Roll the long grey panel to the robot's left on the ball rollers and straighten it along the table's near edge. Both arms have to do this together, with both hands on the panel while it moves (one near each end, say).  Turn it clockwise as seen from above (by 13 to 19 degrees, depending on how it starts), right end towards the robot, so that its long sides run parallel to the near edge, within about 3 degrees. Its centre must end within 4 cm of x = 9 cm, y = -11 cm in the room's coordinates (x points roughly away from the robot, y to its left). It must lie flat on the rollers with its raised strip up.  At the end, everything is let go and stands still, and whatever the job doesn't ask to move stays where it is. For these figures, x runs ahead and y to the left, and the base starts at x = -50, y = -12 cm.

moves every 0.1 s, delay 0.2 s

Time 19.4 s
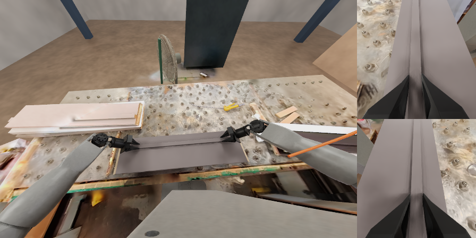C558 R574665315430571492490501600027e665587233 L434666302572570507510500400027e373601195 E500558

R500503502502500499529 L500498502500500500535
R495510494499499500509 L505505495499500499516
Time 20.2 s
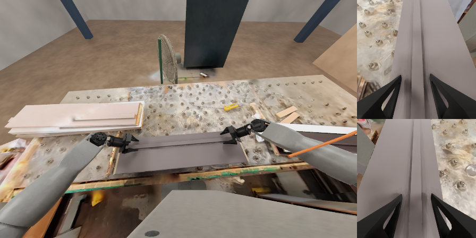C558 R574664316430571492490501599064e665587233 L432664303571570507510501400063e373601196 E500558

R510486502 L491486499
R518480503 L483481498
R519483503 L483486497
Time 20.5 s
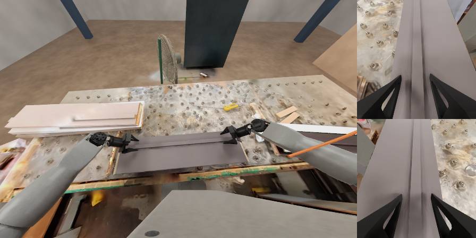C558 R575662316430571492490501599064e666585233 L431662303571570508510501401063e372599195 E500558

R515490503 L488493496
R510495500 L493498495
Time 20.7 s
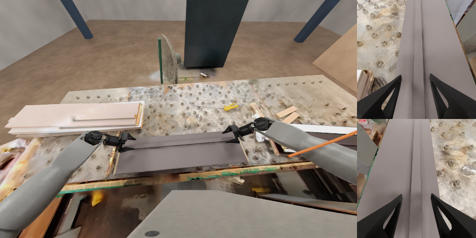C558 R579658317430571493490500600064e667583232 L427658304570570509511502401063e371597194 E500558

R507496499 L494498497
R507496500 L493496498
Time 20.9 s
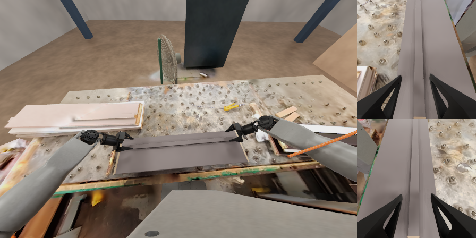C558 R581657318431572493490500600064e668581232 L426657303571570508510501401063e370596194 E500558

R508496500 L493496499
R508496501 L493497499
